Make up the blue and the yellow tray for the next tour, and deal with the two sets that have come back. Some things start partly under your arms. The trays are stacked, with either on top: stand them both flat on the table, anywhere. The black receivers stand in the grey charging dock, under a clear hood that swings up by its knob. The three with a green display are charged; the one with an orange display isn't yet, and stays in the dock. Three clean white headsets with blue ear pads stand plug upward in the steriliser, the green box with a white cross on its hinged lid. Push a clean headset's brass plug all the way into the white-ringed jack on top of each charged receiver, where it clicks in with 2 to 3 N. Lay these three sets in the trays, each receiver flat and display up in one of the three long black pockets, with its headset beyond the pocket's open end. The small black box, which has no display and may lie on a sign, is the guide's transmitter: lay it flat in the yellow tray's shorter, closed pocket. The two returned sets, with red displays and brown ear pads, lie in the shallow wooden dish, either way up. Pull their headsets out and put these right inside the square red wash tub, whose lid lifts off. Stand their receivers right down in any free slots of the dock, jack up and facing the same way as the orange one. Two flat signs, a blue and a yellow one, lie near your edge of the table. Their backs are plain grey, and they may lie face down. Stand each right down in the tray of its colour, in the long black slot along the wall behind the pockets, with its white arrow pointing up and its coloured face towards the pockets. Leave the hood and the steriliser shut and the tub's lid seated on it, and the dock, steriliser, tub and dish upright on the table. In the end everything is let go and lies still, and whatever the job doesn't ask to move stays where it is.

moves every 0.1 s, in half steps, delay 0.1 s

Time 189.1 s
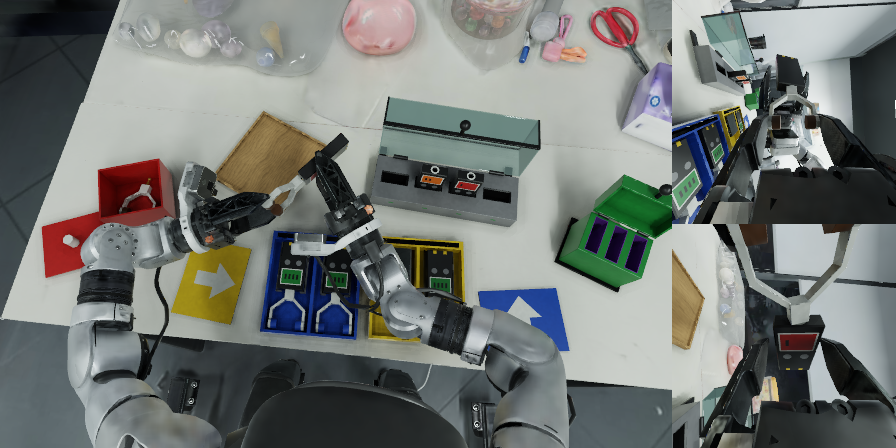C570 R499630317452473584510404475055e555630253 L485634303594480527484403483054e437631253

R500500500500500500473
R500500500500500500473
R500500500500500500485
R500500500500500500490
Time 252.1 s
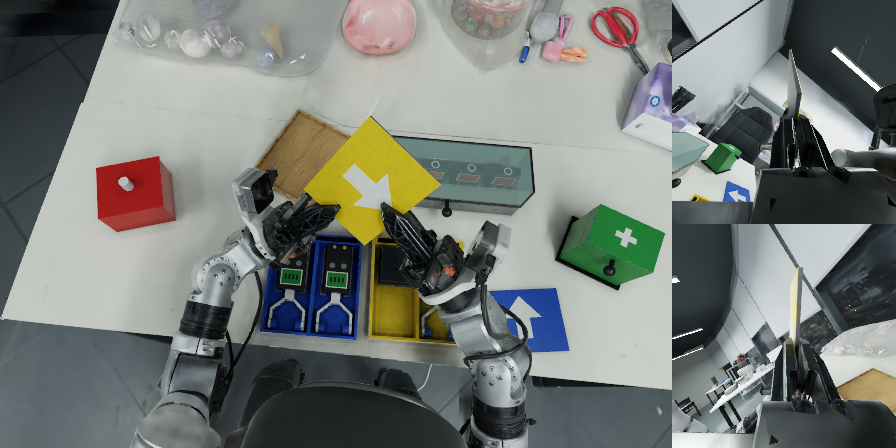C570 R515610291439454565537555574003e551650221 L506615294571431509462450422004e457647247

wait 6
L500500498500502500532
L500500498500502500532
L500502500498500500523
L500504502498500500505
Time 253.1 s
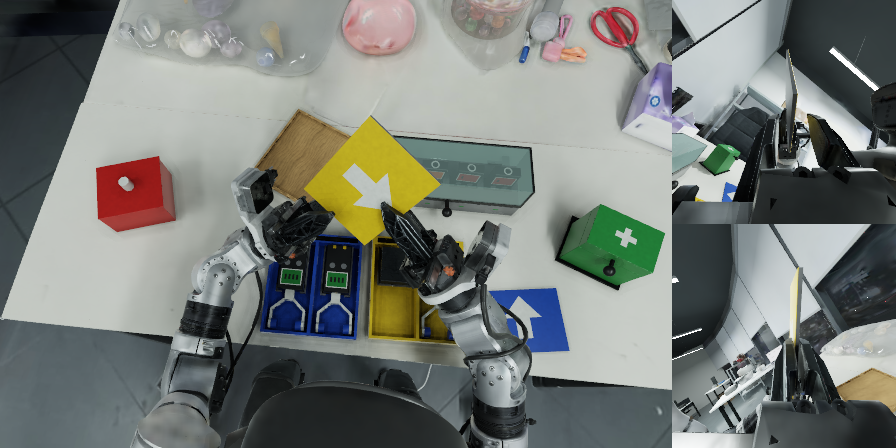C570 R515610291439454565538555574003e551650221 L505614294571430508461451422032e457647247

L500504502
hold
hold
L479522497
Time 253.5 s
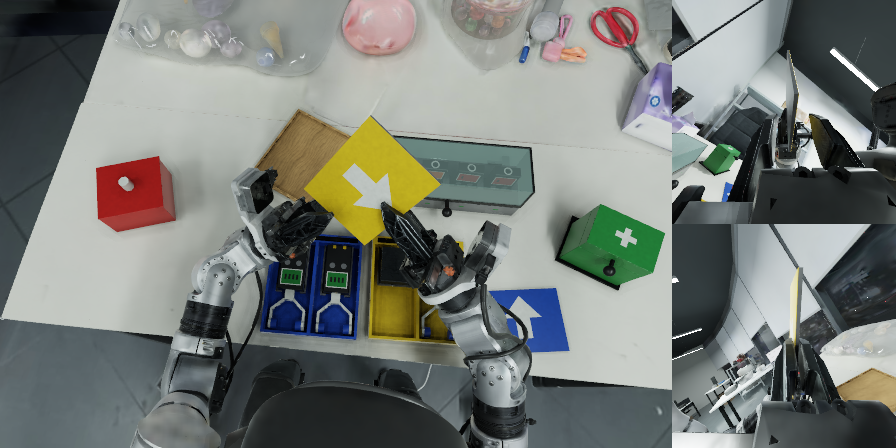C570 R515610291439454565538555574003e551650221 L505615294571430509461451423035e457647246

L459542495
L453550496
R504506501502492489497 L441538500501494508500
R507512503503486479497 L430526503502490514500
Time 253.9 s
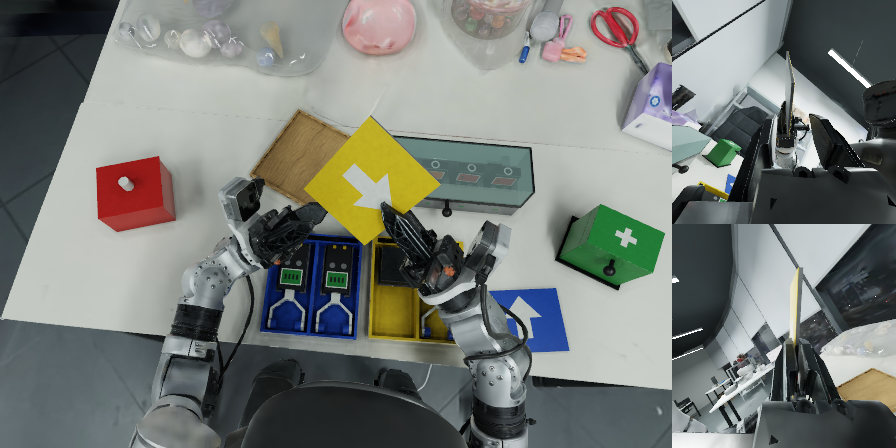C570 R515610291439454564538555575004e552649222 L499620293571430509460450423035e454647245

R507514505502486475497 L430518505502490514500
R509514505500486478497 L426510508500490514500
R509516505502484475497 L422506509501488516500
R511516504502484475497 L420504509501488516500
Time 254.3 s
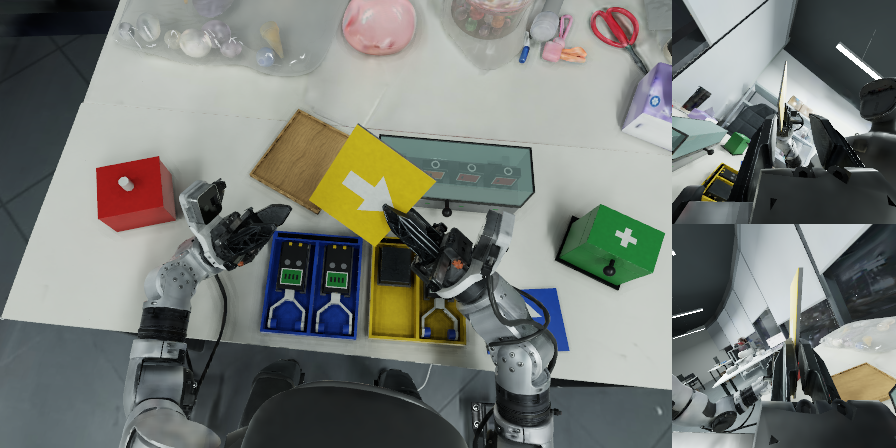C570 R516613291427463558538548579004e559646225 L487623294576436512469448420035e447644244

R513518506501484471497 L448500506499492508500
R515522508502482465497 L474500504
R516526510501480459497 L490502500
R516528510501480459497 L492500499
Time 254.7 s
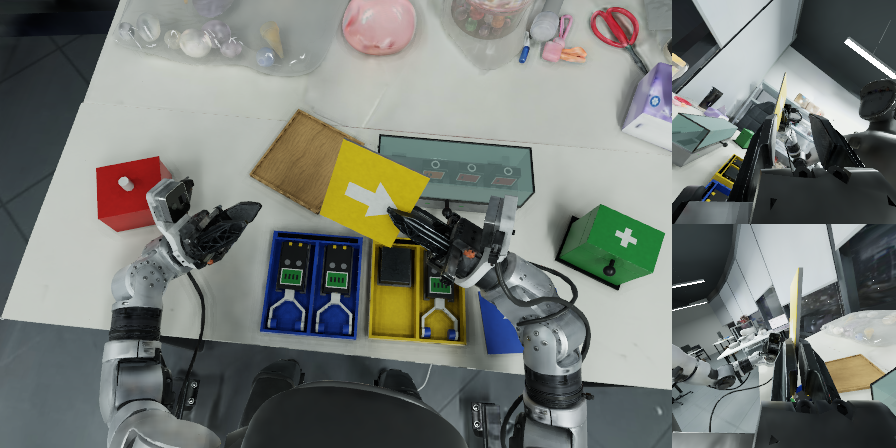C570 R518616291415478547537539585004e566640230 L480624295579440515474447419035e442641244

R516530510499482460497 L494500499
R518532511499484458497 L496500501
R520530511501484457497 Le490492500
R522532511501484457497 Le488492500
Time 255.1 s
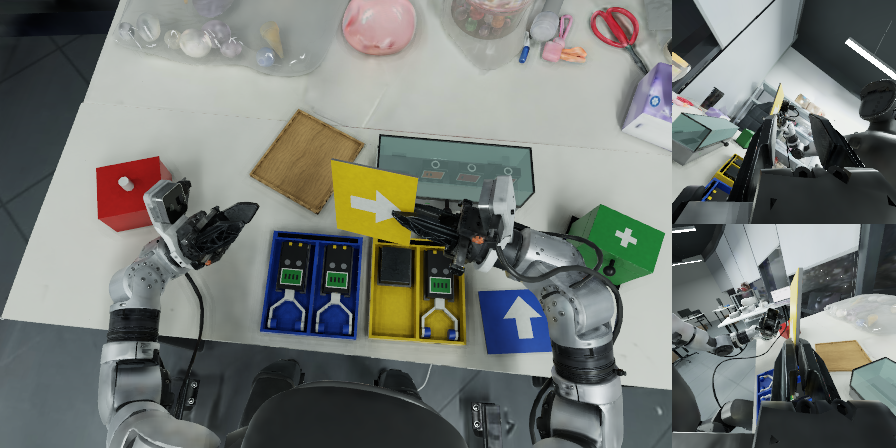C570 R520621292406501535534528590004e572632236 L479624295579440515475447419035e441641243

R522530511501484457497
R522528513501484457497
R522528513501486455497
R525532514499490456497
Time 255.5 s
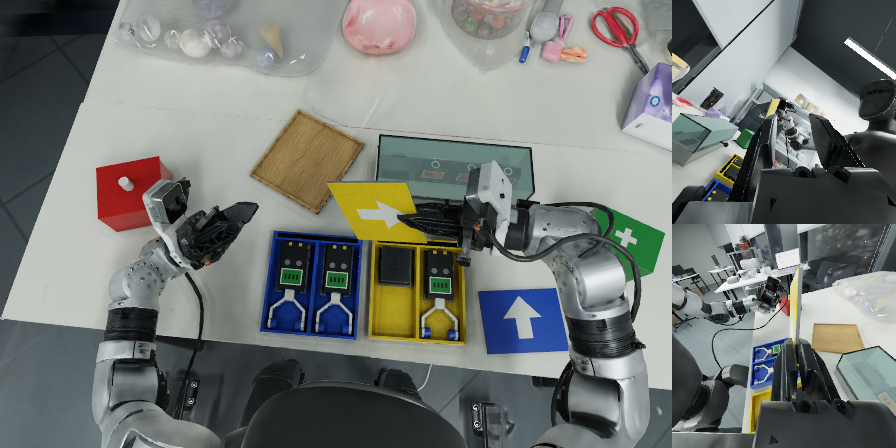C570 R523626293406525523528520594004e574624242 L479624295579440515475447419035e440640243

R525530514501490455497
R527528514501490455497
R527528516500490453497
R529528516500492453497
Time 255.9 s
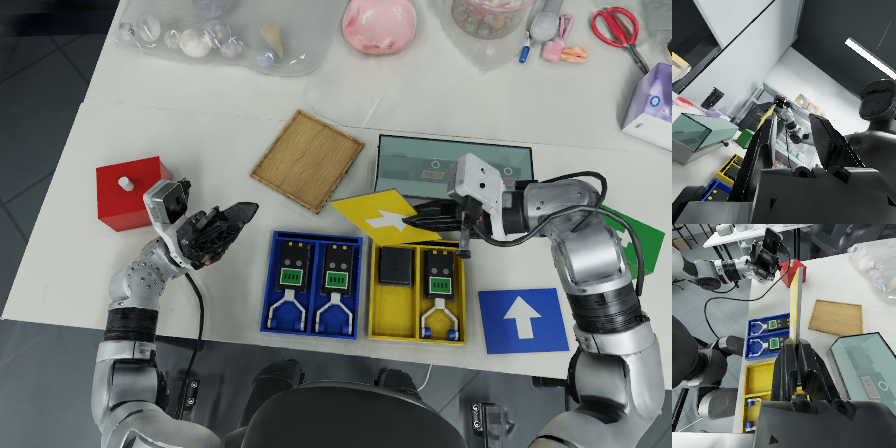C570 R526632294414550514523513596004e574617247 L479624295579440515475446419035e440640243

R529528516500492453497
R527528516503492455497
R527528516502494453497
R525526516502494453497
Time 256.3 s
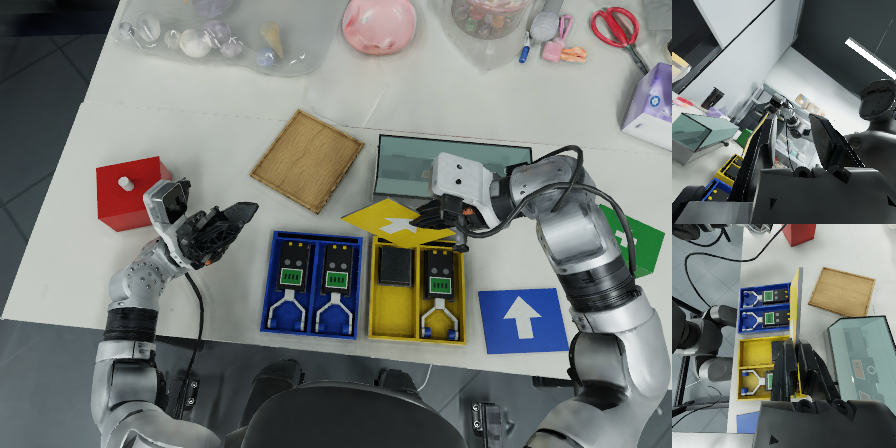C570 R530637296431572507518508598004e572611251 L479624295579440515475446419035e440640243

R525522516501496457497e485460519
R523520517502498463497e486462516
R523516515501500469497
R514506512501502484497 Le492492499
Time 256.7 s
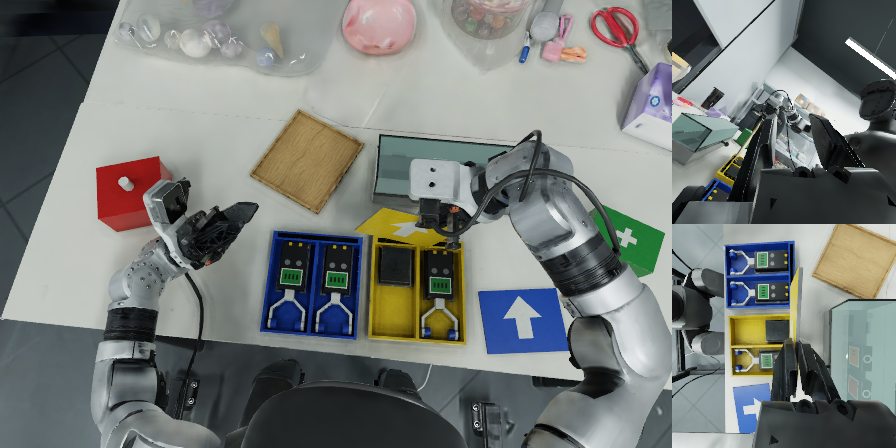C570 R533642297451587503514504599004e569605255 L479624295579440515475446419035e440640243

R512500514504502485497 Le490492500
R513500516505502483497
R515502518507502479497
R515502518506502477497e487472510
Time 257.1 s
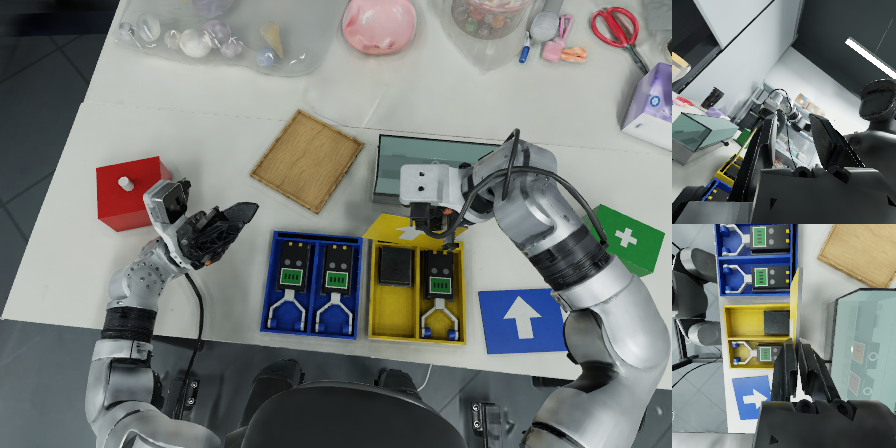C570 R534645297461592501512504599004e567604256 L479624295579440515475446419035e439639244

R513496516506502485497e491470506
R508492513505504493497
R506492509
R506486513506506501497
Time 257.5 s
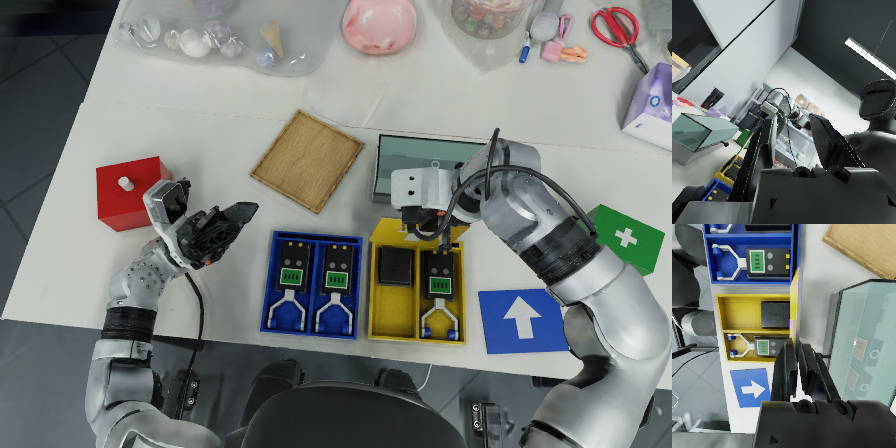C570 R535647297470595500511503599004e566601257 L479624295579440515475447419035e439639244

R504482513507504503497
R505482515507504503497
R502486512505504503497
R501490508
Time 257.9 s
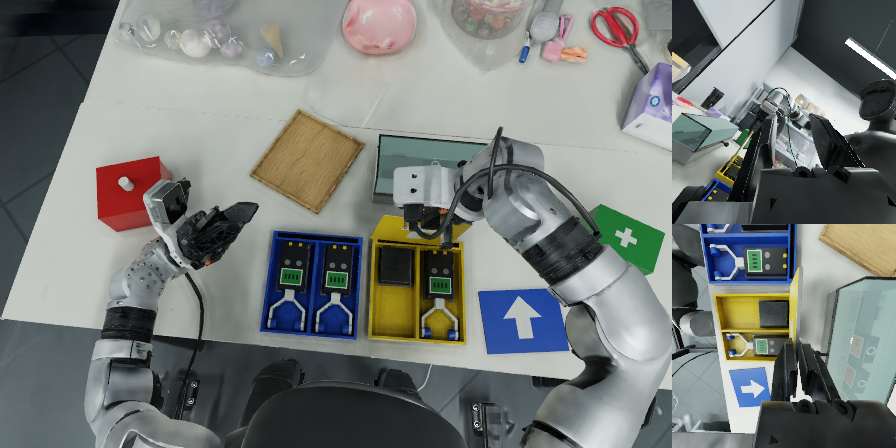C570 R536646298469595502512501599004e566600257 L479624295579440515475446419035e439639244

R501494504
R500496502
hold
hold
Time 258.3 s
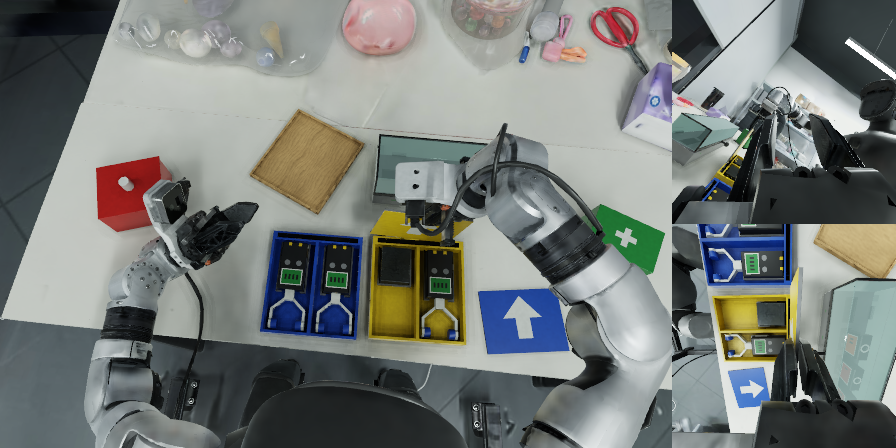C570 R536645299469595504513501599004e566600257 L479624295579440515475446419035e439639244

hold
R499508496502498500497
R501514494504498501497
R501522492
R501522494
R504516499
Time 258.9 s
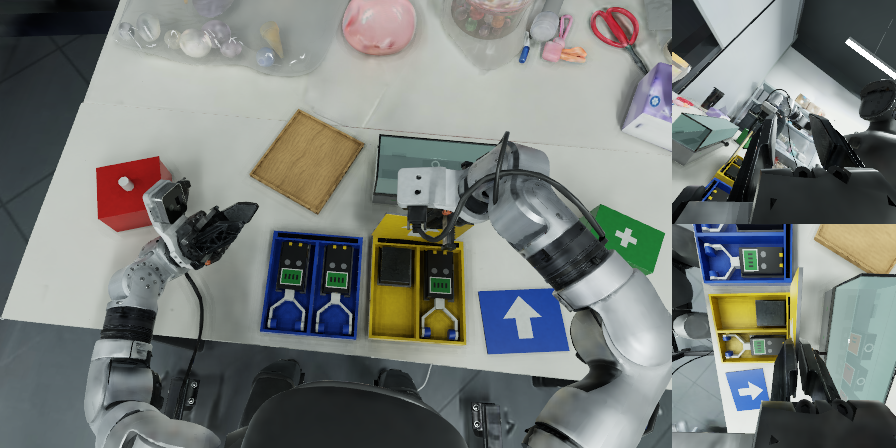C570 R536647298468595505513499599004e567601256 L479624295579440515475446419035e439639244

R507510503
R509508505
R511510504
R514514500
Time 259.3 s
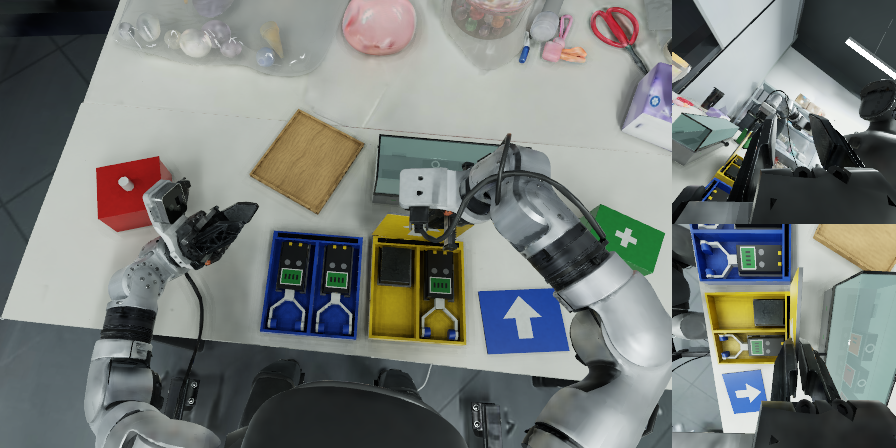C570 R537648299467594506513498599004e568602256 L479624295579440515475446419035e439639244

R519518495e507496495
R523520490e511496490
R525522490
R514524490493500493497
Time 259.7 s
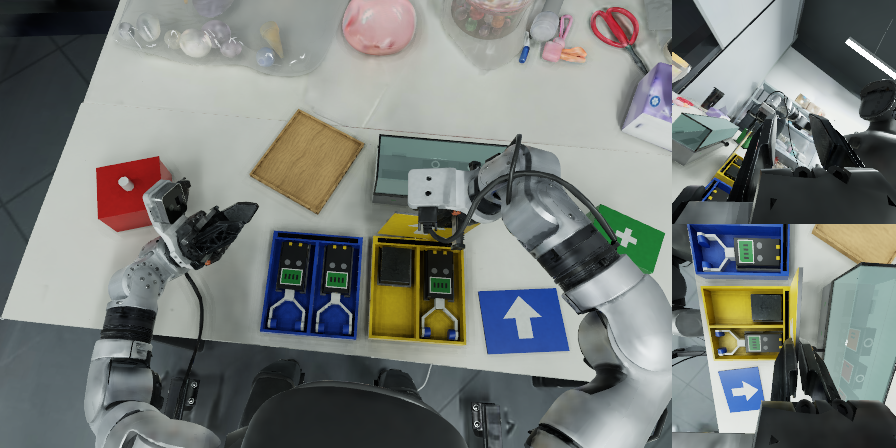C570 R539648299466594507511497599004e568601255 L479624295579440515475446419035e439639244

R509524490494502489497
R505528491493504483497
R501530492493504481497
R503530491493504483497
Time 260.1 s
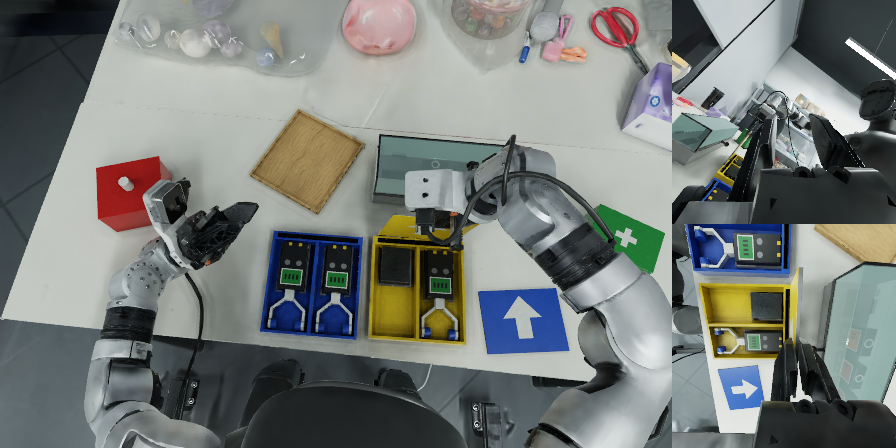C570 R539648299470595507510496599004e568600256 L479624295579440515475446419035e439639244

R503530491493502485497
R500532490493502485497
R499534492491502485497
R503532491492502489497
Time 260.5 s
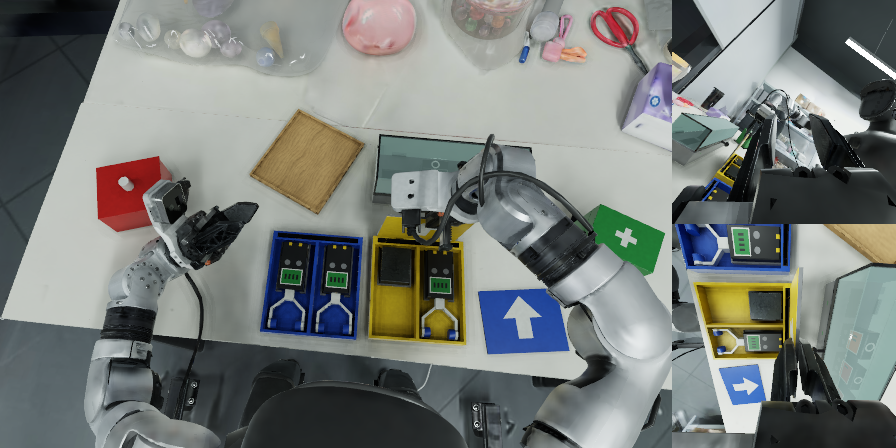C570 R537649300477597506511496599004e565600257 L479624295579440515475446419035e439639244

R507528491493502493497
R511524490495502495497
R511524490495502495497
R511524490495502495497
R511524490495502495497
R511524490495502495497
R511524490495502495497
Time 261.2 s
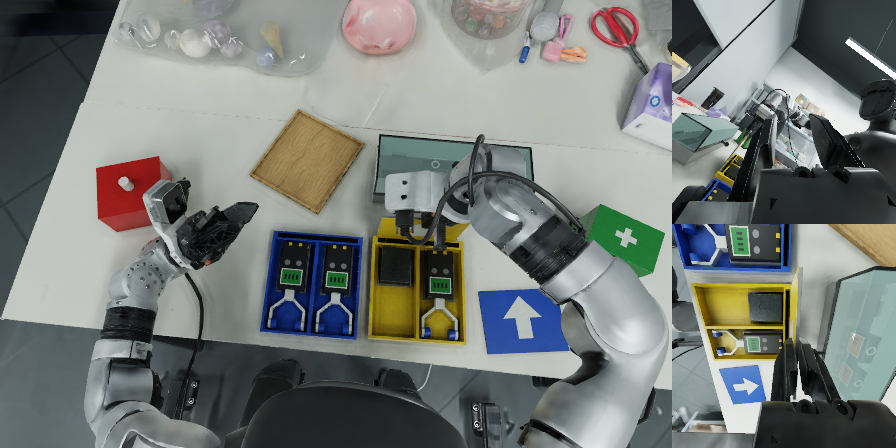C570 R537650300479598506510496599004e564600258 L479624295579440515475446419035e439639244

R511524490493502495497
R511524490493502495497
R511524490493502495497
R511524490493502495497
R511524490493502495497
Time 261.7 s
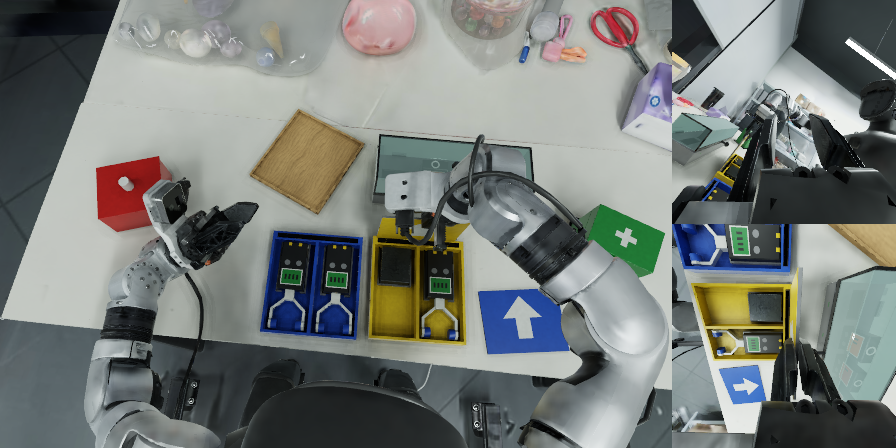C570 R537650300479598506510496599004e564600258 L479624295579440515475446419035e439639244

R509512490495502497497
R507498493
R505484495498502498497
R502474500
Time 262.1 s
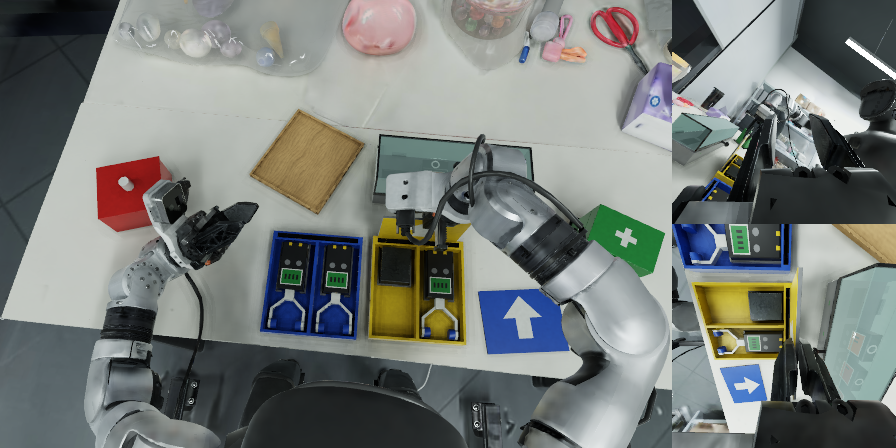C570 R537649299480598505512497599004e564599258 L479624295579440515475446419035e439639244

R496466503502498500497
R494464503
R495482497499500508497
R497502492497502517497
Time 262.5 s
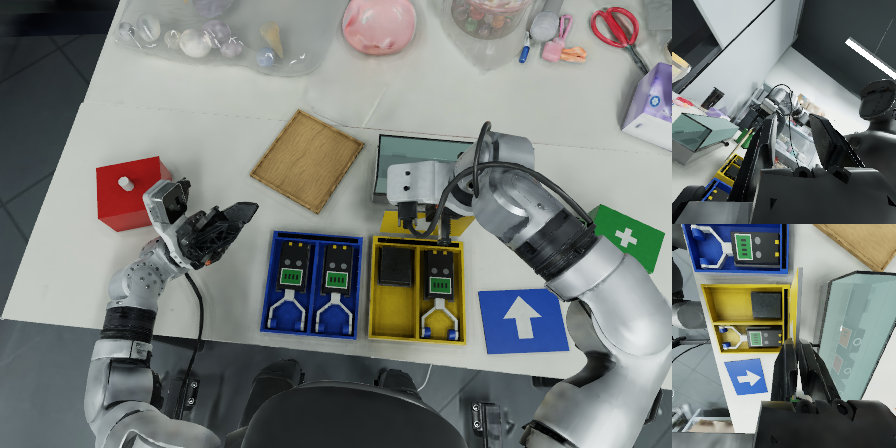C570 R537643300480598506511496599004e564597258 L479624295579440515475446419035e439639244

R494514489495502521497
R492512489497500519497
R493506493500500510497e507498493
R495502497e504494497
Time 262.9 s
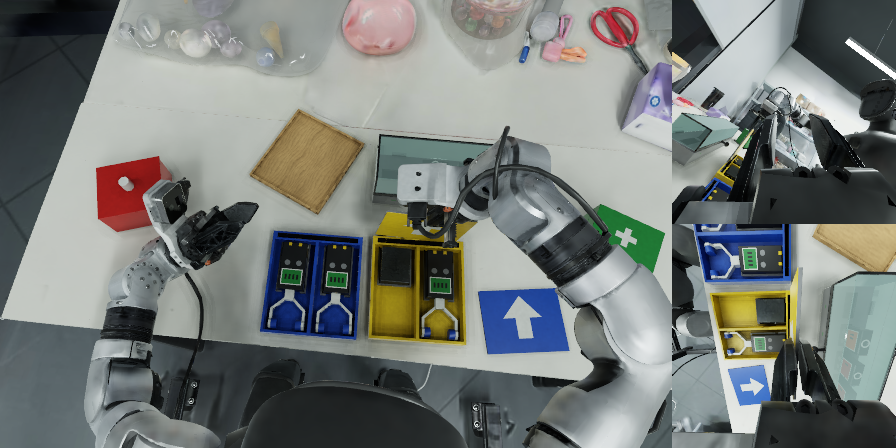C570 R537645298470595505514499599004e567598256 L479624295579440515475446419035e439639244

R497504496
R499506496
R500506498
R500506498
R500506498
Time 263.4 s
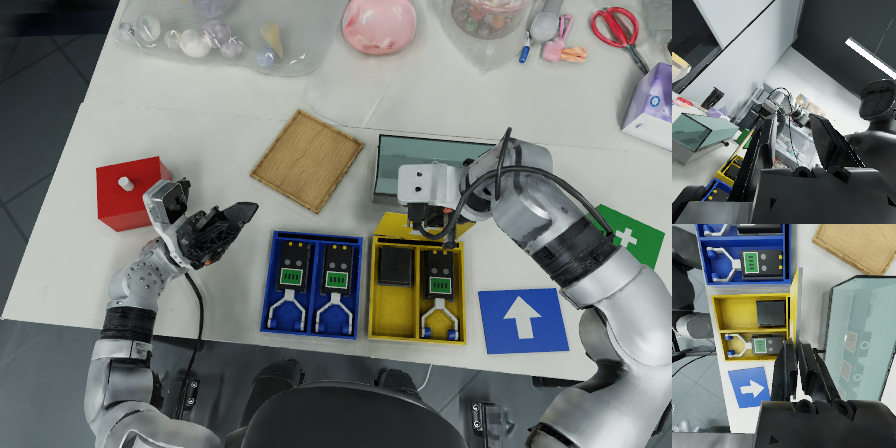C570 R536644298469595505514499599004e567597256 L479624295579440515475446419035e439639244

hold
hold
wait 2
R498506498500498502497
R494510499501496504497
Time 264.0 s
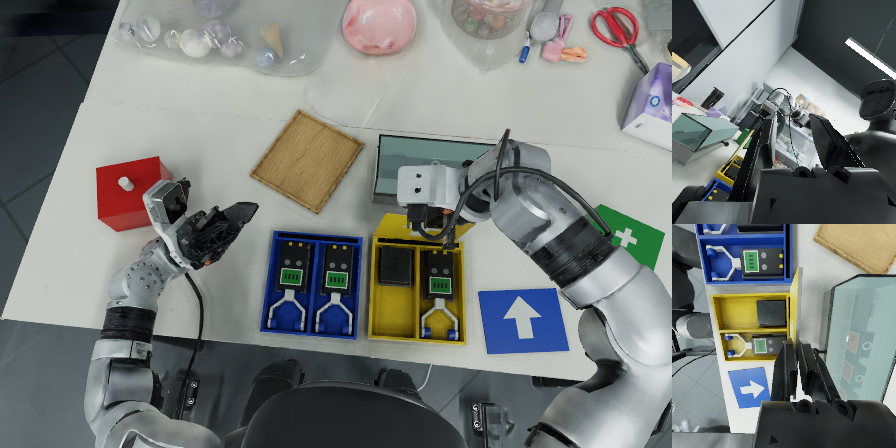C570 R536645298469595505514499599004e567598256 L479624295579440515475446419035e439639244

R496514499
R500514502
R505510503
R507504507
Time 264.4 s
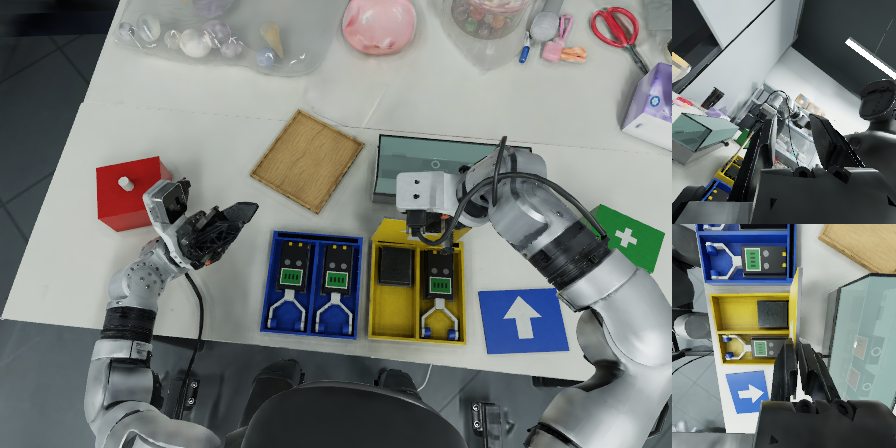C570 R536648297467594504512500599004e567599256 L479624295579440515475446419035e439639244

R510504509
R512506510
R519510505
R524512498
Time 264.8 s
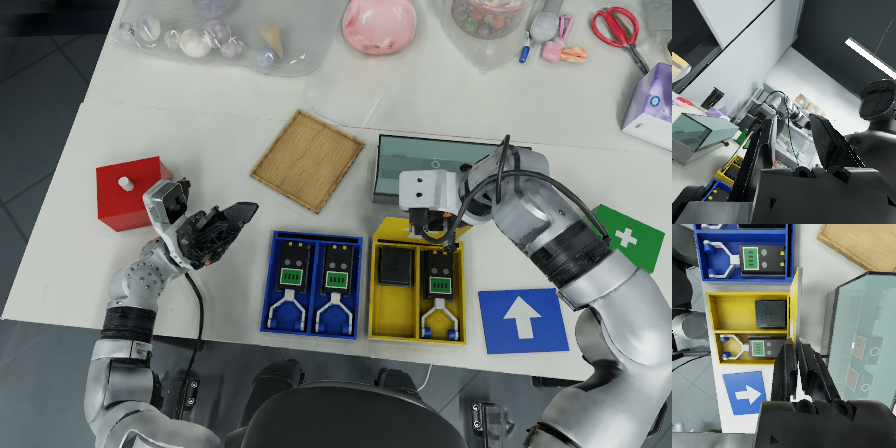C570 R537649298466594504512500599004e567600256 L479624295579440515475446419035e439639244

R524508496
R524506496
R512506498501500494497
R504506501500500490497
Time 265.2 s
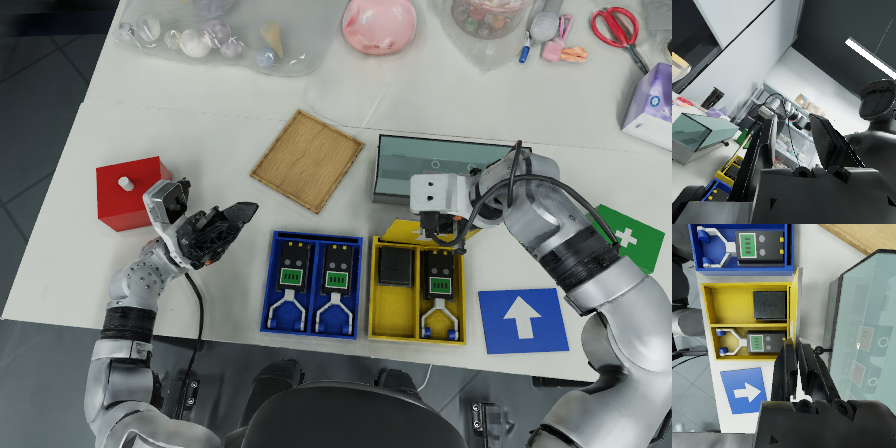C570 R540650298467594505512499599004e569601255 L479624295579440515475446419035e439639244

R498508502500500486497
R496508503499500484497
R498504502500502486497
R496506503500502488497
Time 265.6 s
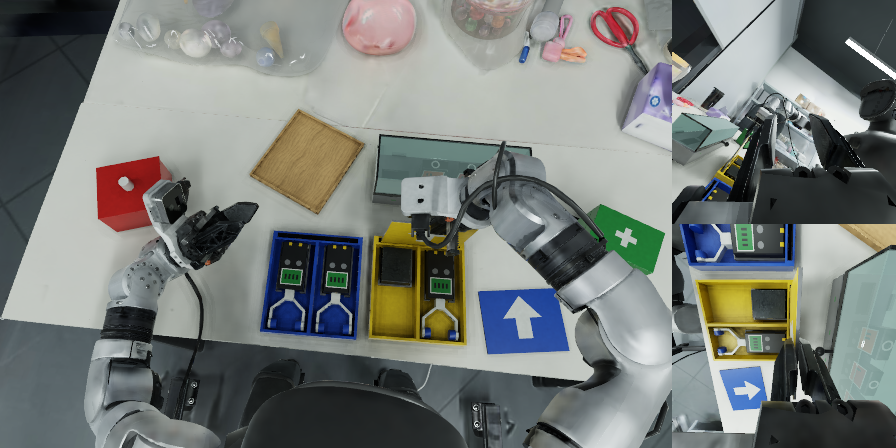C570 R539652298473596504512499599004e567601256 L479624295579440515475446419035e439639244

R494506501500500488497
R494508503500500488497
R498504502501500492497
hold
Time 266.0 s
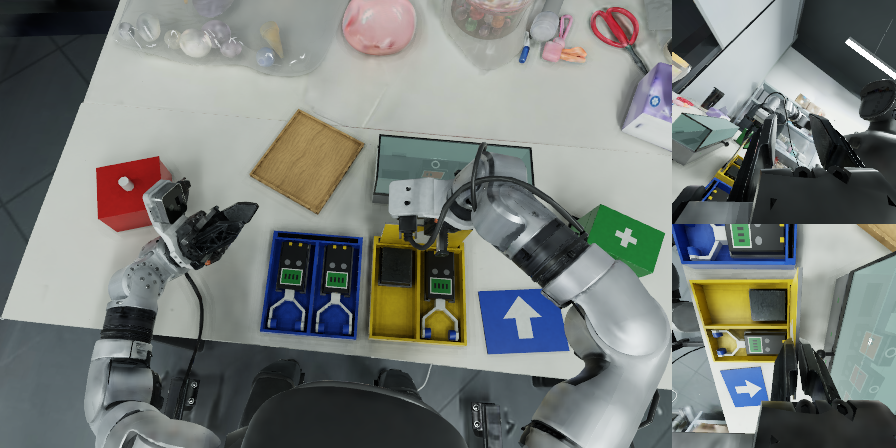C570 R538653298479598503512499599004e565600258 L479624295579440515475446419035e439639244

hold
R504498501
R504498501
hold
hold
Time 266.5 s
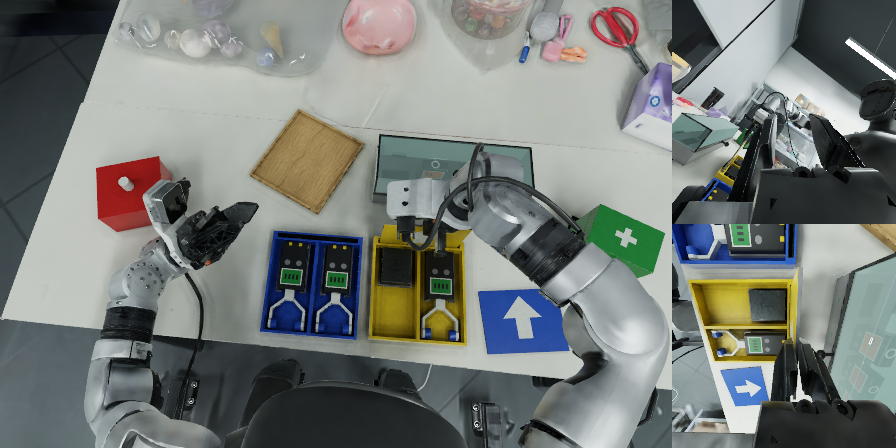C570 R538653298480598503512499599004e565600258 L479624295579440515475446419035e439639244

hold
hold
R500500502500500500523
R500500502500500500523
R498500500500500500516
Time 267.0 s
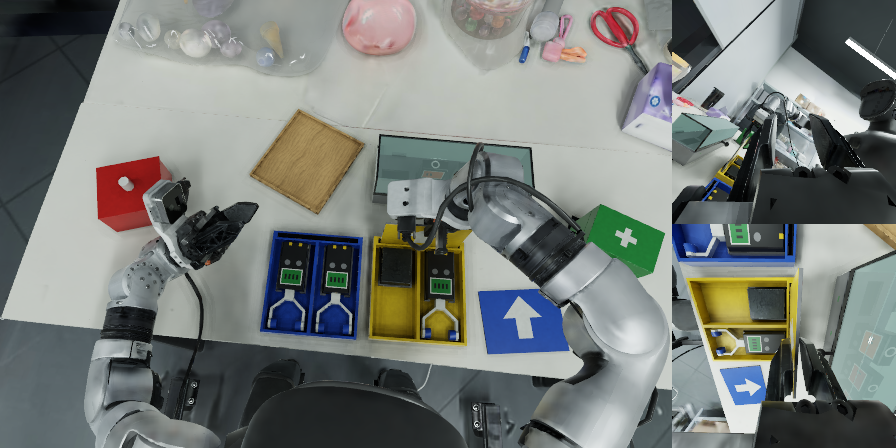C570 R538653298480598504512499599016e564600258 L479624295579440515475446419035e439639244

hold
hold
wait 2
R504460499
R512422498
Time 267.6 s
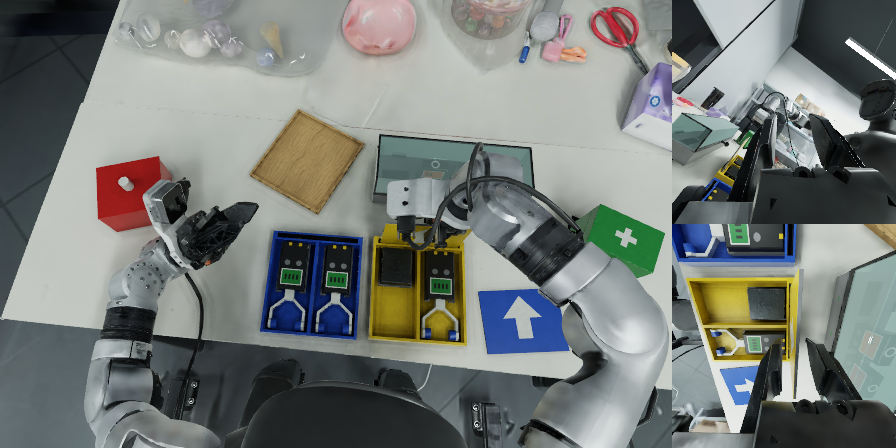C570 R538652298481598504512498599025e564599258 L479624295579440515475446419035e439639244

R484404488498498514500
R452410478497496529500
R425424474499498541500
R419434475499500545500
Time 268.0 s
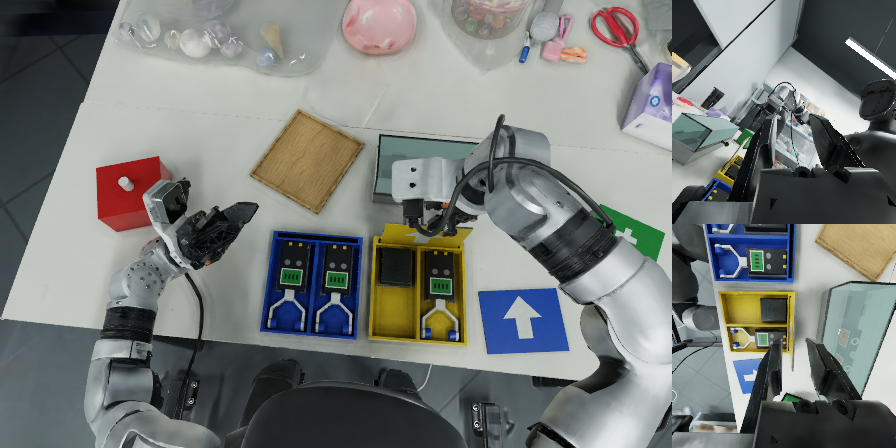C570 R534637297472596504510499599025e565593257 L479624295579440515475446419035e439639244

R428448479502508546500
R439458484504514548500
R458470489505520544500
R468472493507524541500
